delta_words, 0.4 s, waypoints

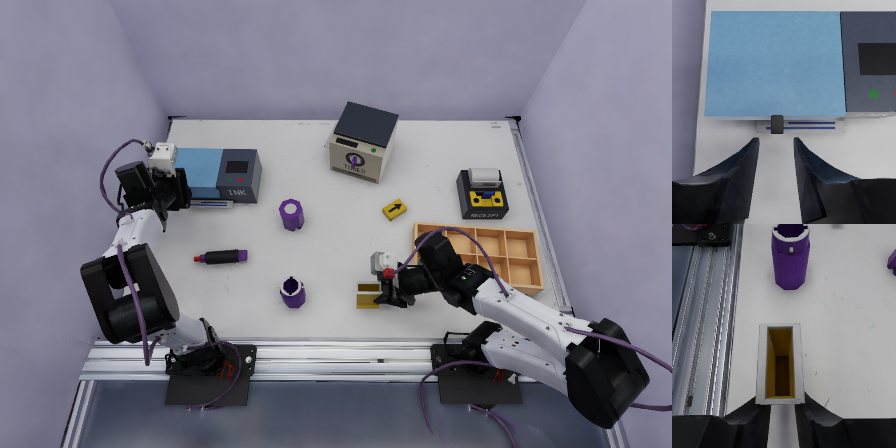R 89 876 281, -85 52 1, 3 3 100, 24. L -401 845 543, 1 58 82, 100 1 -2, 35. Camera 957, -1 88 47, 100 1 0

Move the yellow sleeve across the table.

R left 32 up 14 away 69 tipaway 1 tipleft 2 close 24 L up 1 away 1 tipaway 0 open 1
